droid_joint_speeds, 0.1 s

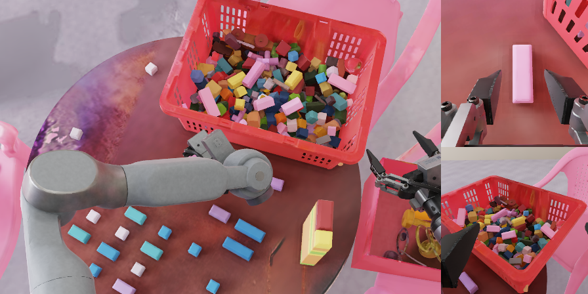R joints -98 62 71 135 40 -33 -26, 419 -321 326, 93 28 -25, 29 -96 -1, 98. L joints -18 -80 83 -87 -141 -32 -83, 526 45 52, 47 31 -82, 55 -83 0, 45. Camera 74 34 1223, 38 -4 -93, -9 -100 0

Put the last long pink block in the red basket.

[0.00, 0.00, 0.00, 0.00, 0.00, 0.00, 0.00, 0.00, -0.01, 0.00, 0.00, -0.01, -0.01, -0.01, 0.00, 0.53]
